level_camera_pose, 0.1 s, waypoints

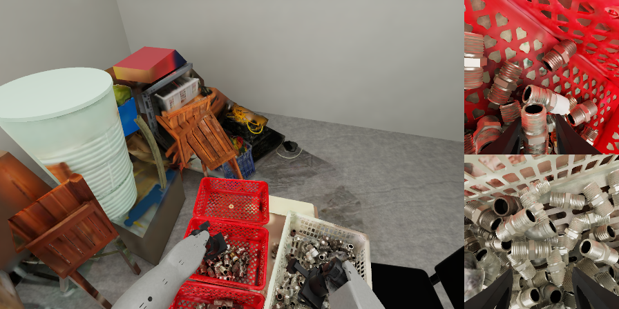R 246 871 270, -26 96 7, 60 10 79, 53. L -42 921 451, 32 89 32, 84 -42 33, 30. Base. Camera 968, 0 66 75, 100 0 0
R561718318474596507560510579053 L489730363532589532584458533030 B500500500

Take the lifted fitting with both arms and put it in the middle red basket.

R558720317474596507560510579054 L489730362532590531585458533031
